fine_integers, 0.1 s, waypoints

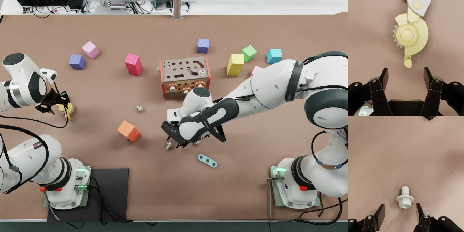R 146 33 33, -35 31 -88, 67 74 0, 56. L 291 582 107, -13 4 -99, 50 -86 -10, 63. Camera -87 27 1040, 35 0 -94, 0 -100 0
14556,3254,3307,-9587,-25008,-2309,5596,29104,58215,10728,-29578,-8064,1710,6274

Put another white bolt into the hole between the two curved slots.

14424,4274,1997,-9871,-25028,-2377,5559,29173,58178,10727,-29602,-8081,1663,6213
